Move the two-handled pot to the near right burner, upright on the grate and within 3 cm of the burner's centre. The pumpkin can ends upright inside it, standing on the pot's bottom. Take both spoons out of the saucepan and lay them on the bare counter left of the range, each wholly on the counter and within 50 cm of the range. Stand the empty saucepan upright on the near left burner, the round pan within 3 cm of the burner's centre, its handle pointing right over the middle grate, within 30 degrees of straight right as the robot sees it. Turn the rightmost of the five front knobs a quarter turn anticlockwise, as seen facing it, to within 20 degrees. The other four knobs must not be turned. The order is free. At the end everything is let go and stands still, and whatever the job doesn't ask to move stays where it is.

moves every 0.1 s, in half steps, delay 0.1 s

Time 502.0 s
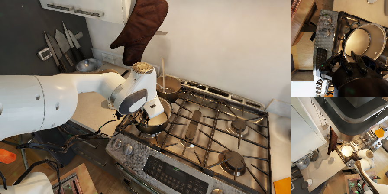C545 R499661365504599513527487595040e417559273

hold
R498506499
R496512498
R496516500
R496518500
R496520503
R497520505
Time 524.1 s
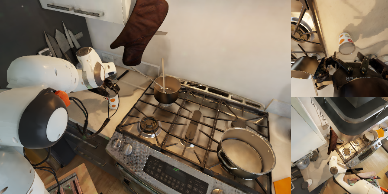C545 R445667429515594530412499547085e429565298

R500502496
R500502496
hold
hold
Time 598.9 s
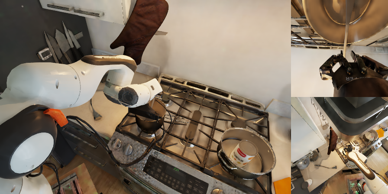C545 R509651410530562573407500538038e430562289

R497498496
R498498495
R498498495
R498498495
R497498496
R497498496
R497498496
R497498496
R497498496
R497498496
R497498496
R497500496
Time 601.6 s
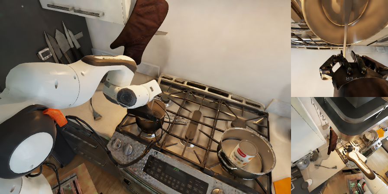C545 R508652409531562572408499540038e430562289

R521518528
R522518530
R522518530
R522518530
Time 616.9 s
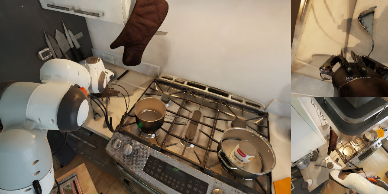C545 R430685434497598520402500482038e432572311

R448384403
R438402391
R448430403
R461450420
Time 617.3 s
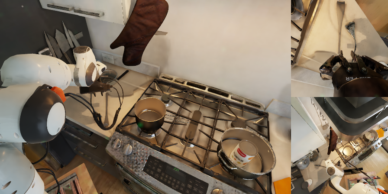C545 R421667421497598520402500482038e424564296

R480474448
R490488472
R494498485
R494500494
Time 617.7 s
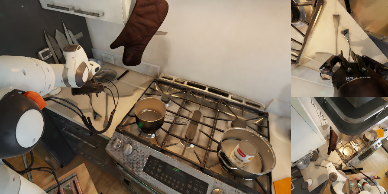C545 R420665416498598520402502482038e420561290

R494500499
R496496500
R496496500
R496496503
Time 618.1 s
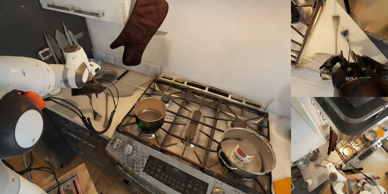C545 R420665415497598519402500482038e420561289

R495494504
R497494505
R497496505
R500498504
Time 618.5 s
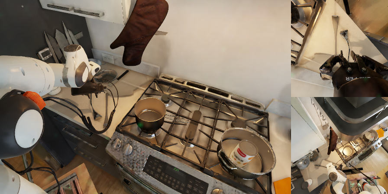C545 R419664415497598519402500482038e420561289

hold
hold
hold
hold
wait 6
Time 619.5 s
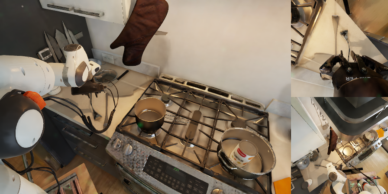C545 R420665416497598519402500482038e420561290

hold
hold
hold
hold
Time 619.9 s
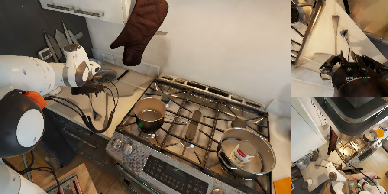C545 R420665416497598519402500482038e420561290

hold
hold
hold
hold
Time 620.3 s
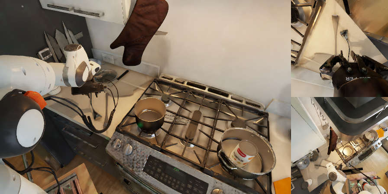C545 R420665416496598519402500482038e420561290

hold
hold
hold
hold
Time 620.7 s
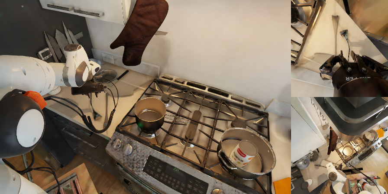C545 R420665416496598519402500482038e420561290

done
